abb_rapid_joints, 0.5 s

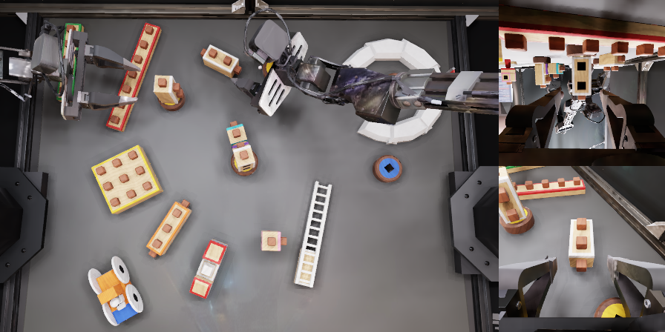R joints -32 28 23 -18 -19 13, 290 11 41, 40 75 -52, 88 -47 1, 55. L joints 77 17 51 -93 69 157, 244 206 78, -4 -96 -27, 100 -5 1, 50. Camera 3 0 712, 14 0 -99, 0 -100 0
T_ROB_R: MoveAbsJ [-32.0,27.6,23.1,-17.8,-19.3,12.8], vmax, fine, tool0;
T_ROB_R: g_MoveTo 55.2;
T_ROB_L: MoveAbsJ [77.2,16.6,51.1,-93.1,69.4,157.0], vmax, fine, tool0;
T_ROB_L: g_MoveTo 49.6;

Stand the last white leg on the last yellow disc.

T_ROB_R: MoveAbsJ [-32.2,26.9,22.8,-18.6,-19.9,13.8], vmax, fine, tool0;
T_ROB_R: g_MoveTo 56.2;
T_ROB_L: g_MoveTo 50.1;
